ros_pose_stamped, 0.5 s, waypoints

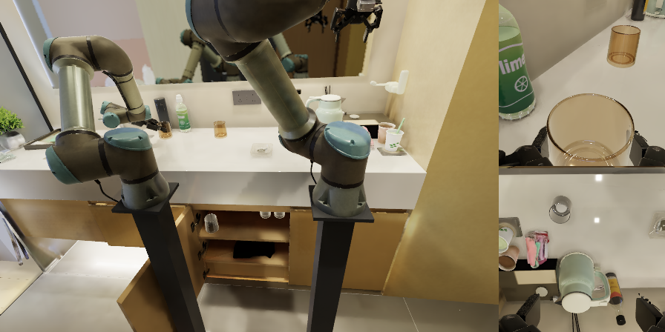R 374 -372 508, 47 2 -88, 1 100 3, 88. L 661 551 88, 43 -73 -53, -87 -50 -1, 72. Camera -611 -147 574, 86 14 -50, 13 -99 -6
right_pose: {position: {x: 0.3745, y: -0.3717, z: 0.5084}, orientation: {x: 0.007, y: 0.970, z: 0.012, w: 0.242}}
right_gripper: {position: 0.0875}
left_pose: {position: {x: 0.6609, y: 0.5510, z: 0.0882}, orientation: {x: 0.757, y: -0.439, z: 0.420, w: 0.240}}
left_gripper: {position: 0.0720}

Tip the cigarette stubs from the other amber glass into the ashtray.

right_gripper: {position: 0.0876}
left_pose: {position: {x: 0.6612, y: 0.5573, z: 0.0617}, orientation: {x: 0.752, y: -0.431, z: 0.433, w: 0.249}}
left_gripper: {position: 0.0314}
